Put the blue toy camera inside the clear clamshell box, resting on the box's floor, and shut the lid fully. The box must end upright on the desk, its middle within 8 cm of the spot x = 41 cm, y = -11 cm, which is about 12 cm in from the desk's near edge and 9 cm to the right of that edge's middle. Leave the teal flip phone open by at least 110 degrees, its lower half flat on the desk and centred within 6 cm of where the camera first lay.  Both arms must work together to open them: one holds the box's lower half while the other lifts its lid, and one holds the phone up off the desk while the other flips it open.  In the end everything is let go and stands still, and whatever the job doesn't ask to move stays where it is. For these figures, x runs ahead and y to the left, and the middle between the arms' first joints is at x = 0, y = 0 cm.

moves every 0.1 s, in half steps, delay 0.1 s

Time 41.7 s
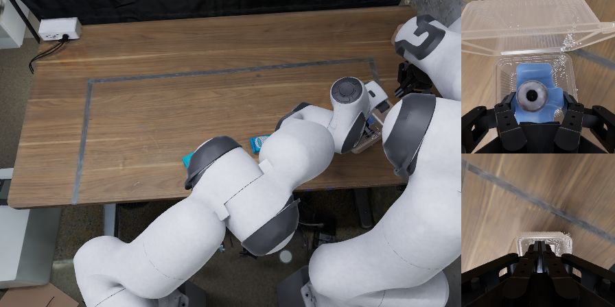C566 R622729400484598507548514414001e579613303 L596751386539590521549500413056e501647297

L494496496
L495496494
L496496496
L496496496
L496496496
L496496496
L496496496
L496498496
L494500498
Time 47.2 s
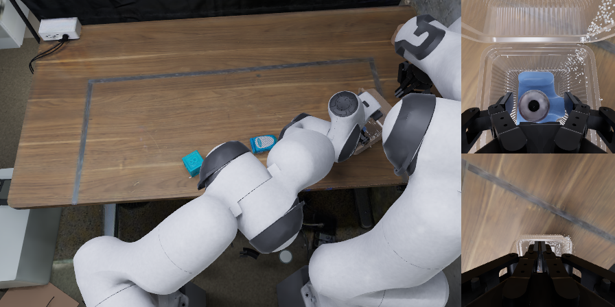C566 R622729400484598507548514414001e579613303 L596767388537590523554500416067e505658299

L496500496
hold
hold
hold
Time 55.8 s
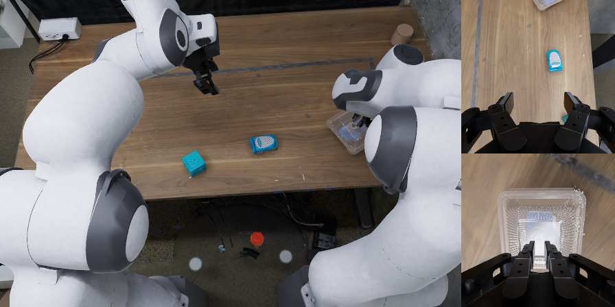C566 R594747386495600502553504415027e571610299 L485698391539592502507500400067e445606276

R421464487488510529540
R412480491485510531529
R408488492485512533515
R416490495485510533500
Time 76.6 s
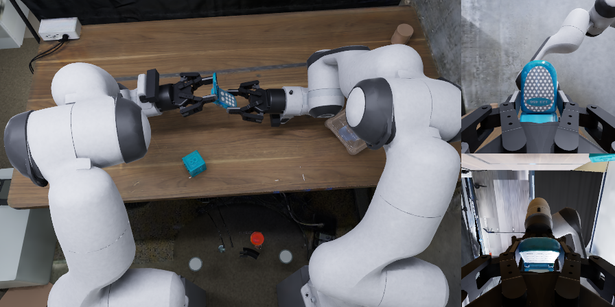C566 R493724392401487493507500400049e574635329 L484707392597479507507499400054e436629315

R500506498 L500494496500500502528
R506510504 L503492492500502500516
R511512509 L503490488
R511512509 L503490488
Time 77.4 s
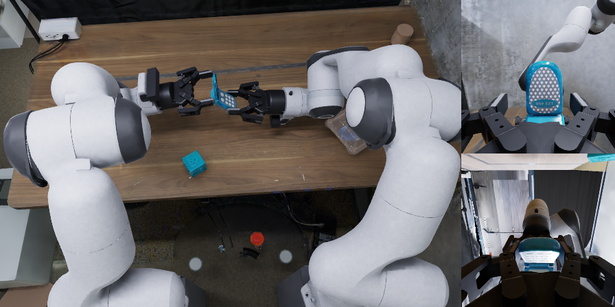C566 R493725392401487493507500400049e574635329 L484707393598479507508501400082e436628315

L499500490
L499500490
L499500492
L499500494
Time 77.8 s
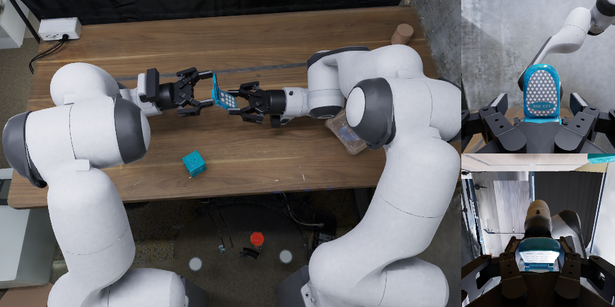C566 R493725392401487493507500400049e574635329 L484707392597479508508500400082e436628315

L470506496
L440512495
L434514497
R505516510501498486490 L420514499
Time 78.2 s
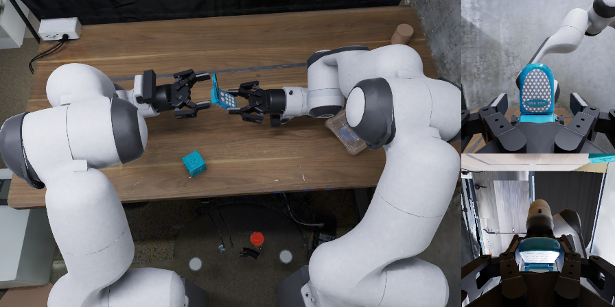C566 R493725392401488493507500400049e574635329 L481707391598479507507500400082e435628314

R512532523502500474490 L413514503
R516532527500500472490 L429514504
R518532530499500470490 L425506508
R519534532497498468490 L423500510
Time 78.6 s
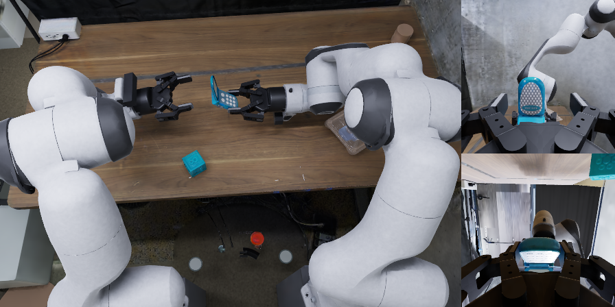C566 R494730395400500493507502400049e573634329 L467706389597479509509500400082e429628313

R520536530497498468490 L423496510
R519540532497500466490 L415492511
R519542534497500466490 L411490511
R518542530497500466490 L415490509
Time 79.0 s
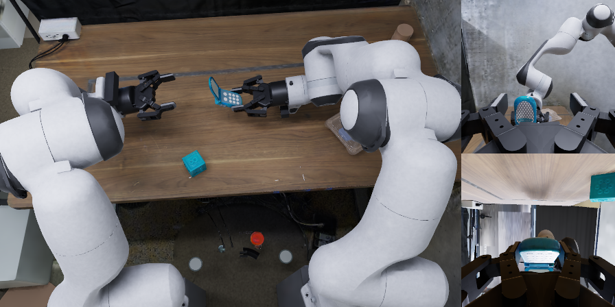C566 R497736400402518493507503400049e571633328 L455702388597479509509501400082e425628312

R521546534495500461490 L441500511
R525554540496502457490 L469510513
R526558544496502453490 L491518515
R528562547496502452490 L501522514498506500500
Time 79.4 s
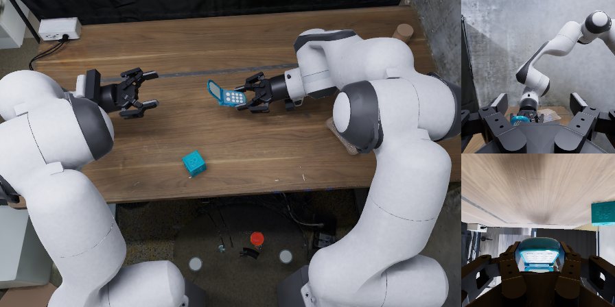C566 R500742405407536494508503400049e568632328 L447699388597479509510501400082e422628312

R526564546496502450490 L503522514498506500500
R524566544498502450490 L501518512
R519572538497504462490 L501514510
R516574527496504474490 L497506508
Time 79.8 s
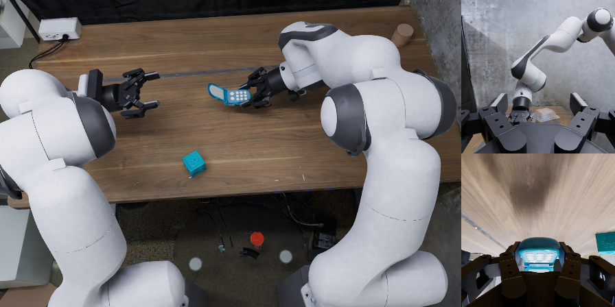C566 R504750412420559495509503400049e563632328 L448702389597479507507500400082e422630314

R512570519493504483490 L496498504
R513572511491504491490 L496494500
R511568509490504495490 L498492498
R507562507492504499490 L500494498
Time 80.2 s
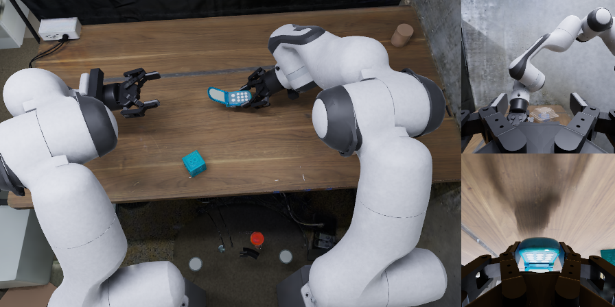C566 R505756414425567496509503400049e560634329 L447703390598479506506500400082e422632315

R505554506492502499490 L502494498
R503548506494502500490 L504494498
R503544506 L504494498
R504538504 L502494498
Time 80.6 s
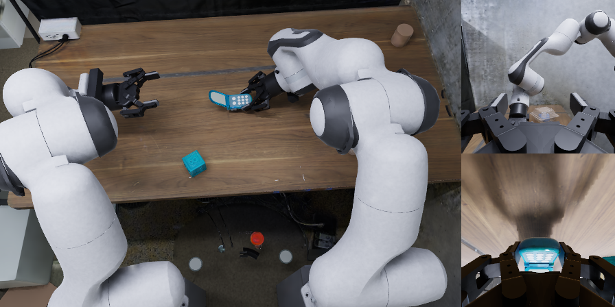C566 R505761415426567495508502400049e560638332 L447703390598479506506500400082e422632315

R502540504 L502494498
R502540502 L502496498
R502538502 L502496498
R502534502
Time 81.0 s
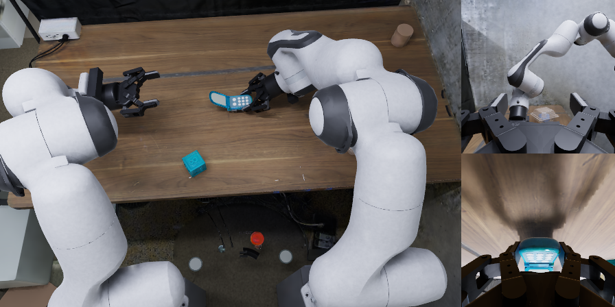C566 R506763415426567495508501400049e559639332 L447702389598479506506500400082e422631315

R500530502
R500526502
R500524502
R500522502 L500504504
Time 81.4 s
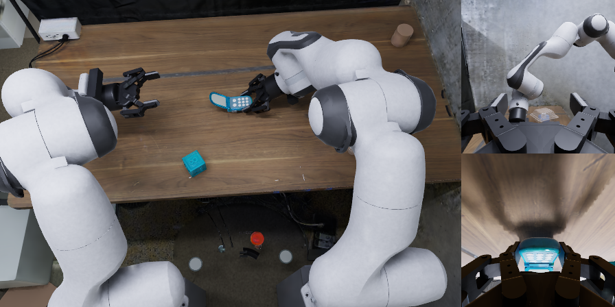C566 R506765415426567495508501400049e559640333 L448702389597479506507500400082e422631314

R500516502 L500502504
R500510502
R500502502
hold
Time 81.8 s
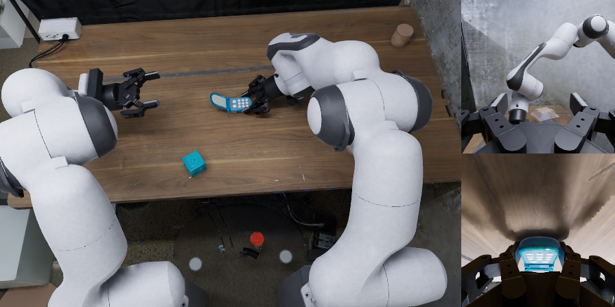C566 R505767415426567495508500400049e559642334 L448702389598479507507500400082e422631314

hold
hold
R502500498498500502520
R502500498498500502520
R502500498498500502520
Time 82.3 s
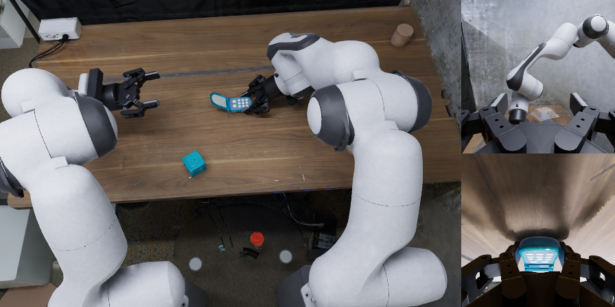C566 R505767415426567495507500400054e559642334 L448702389598479507507500400082e422631314

R500500498500500502515
R500496500
R498492500
R498492500
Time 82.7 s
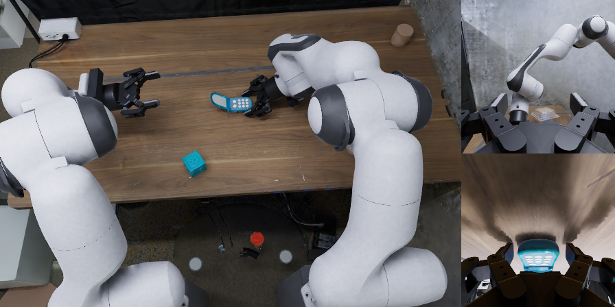C566 R506768415426567495507500400068e560642335 L448702389598479507507500400082e422631314

R498494500
R498494500
R500496498
R500496498
hold
R514468499
R528438500
R546412500500500496517
R561396495500498494517
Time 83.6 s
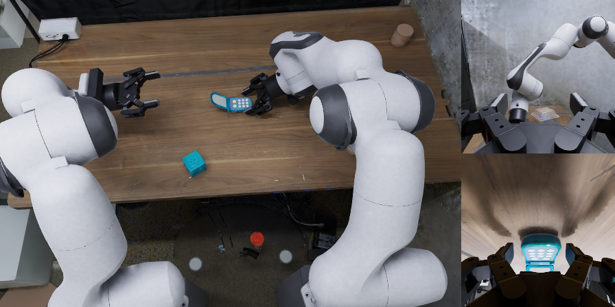C566 R507764416425566495508501400068e561641334 L448702389598479507507500400082e422631314

R578406484501494484516
R589424471502492474500
R591442465503490468500
R590452461503488466500
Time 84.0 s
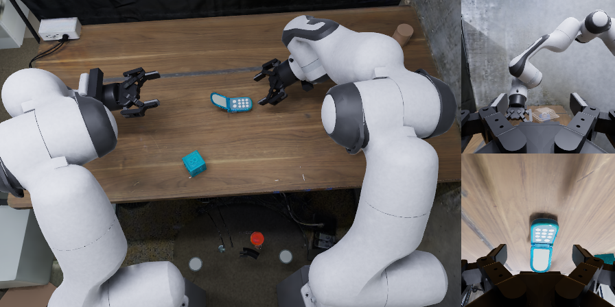C566 R518752418429570494513505401085e564633329 L448702389598479507507500400082e422631314

R588456461503488466500
R587456463505488466500
R589460465505488466500
R591462465505488466500
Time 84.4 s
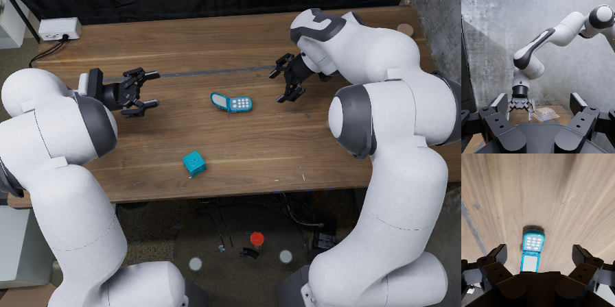C566 R531746416441581492522506403085e565627323 L448702389598479507507500400082e422631314

R589466467507488466500
R589472467504490470500
R591478467504492472500
R593482468506492474500
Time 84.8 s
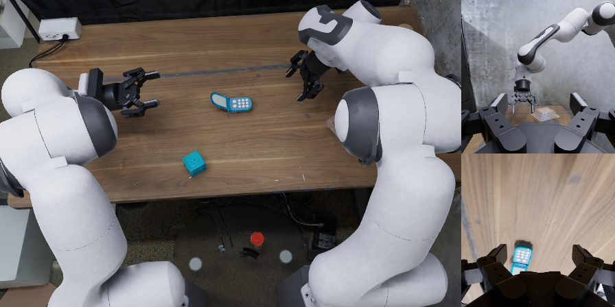C566 R546742414454588491531506405085e566622318 L448702389598479507507500400082e422631314

R566488473503496482500
R568492474505494482500
R576496474508492481500
R590498475508490479500
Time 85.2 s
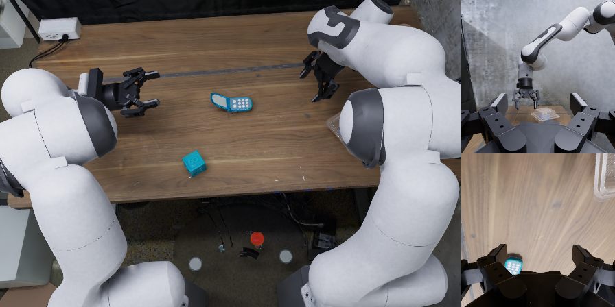C566 R558741411464593490536504407085e568620315 L448702389598479507507500400082e422631314

R572496478507494485500
R576494478509494485500
R580496479510492481500
R592496478510490479500
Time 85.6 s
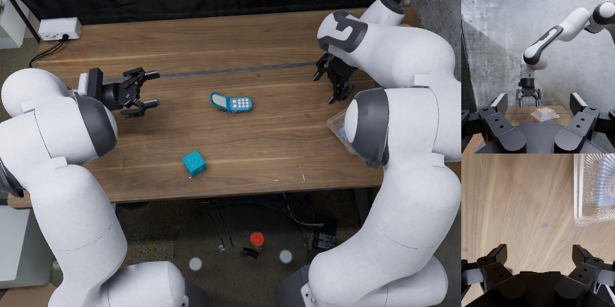C566 R570741409471595491540504408085e569619314 L448702389598479507507500400082e422631314

R570494480507494483500
R572494480509494485500
R578494478509492483500
R588496477510490479500e498484476
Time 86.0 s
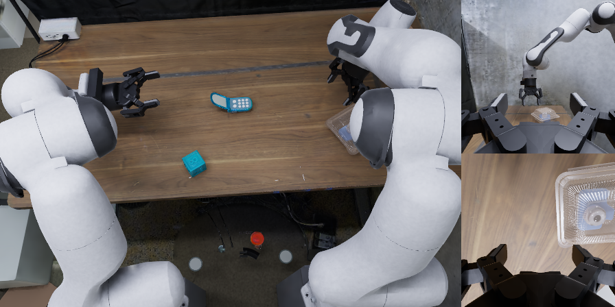C566 R581742408478597492544503410085e571619313 L448702389598479507507500400082e422631314

R570494478509492483500e496484478
R570494478509492483500
R572496480510492481500
R582496479510490479500
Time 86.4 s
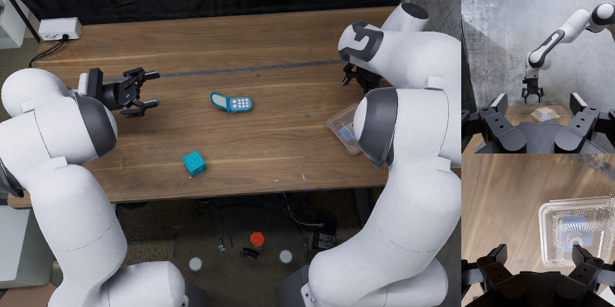C566 R595743406487599495548502412085e572618312 L448702389598479507507500400082e422631314

R560496481507492485500
R560504481507494487500
R558512483507494489500
R559516485507494489500
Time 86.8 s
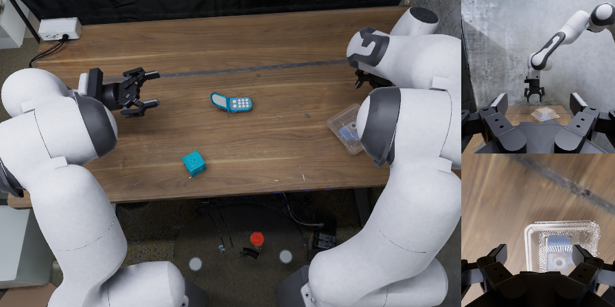C566 R604744405493600496551501414085e573618312 L448702389598479507507500400082e422631314

R547516488505496490500
R543520492505498490500
R537522495505498490500
R534526497505498492500
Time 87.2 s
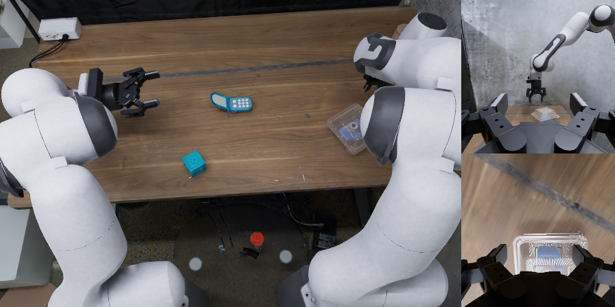C566 R610745403495600498553501415085e574618312 L448702389598479507507500400082e422631314

R530526497503498492500
R530522499503498492500
R528520500503498492500
R526518500504498494500
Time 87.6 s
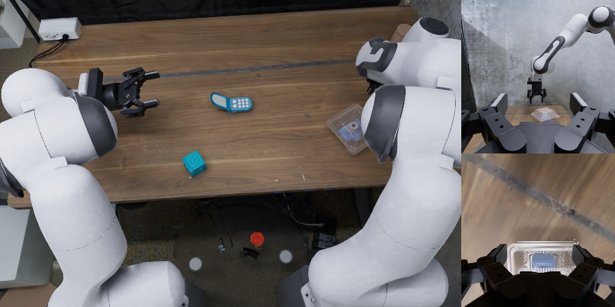C566 R614748402497600498554500416085e575619313 L448702389598479507507500400082e422631314

R526516500504498494500
R524516500504500494500
R518512501502500494500
R512510503502500494500
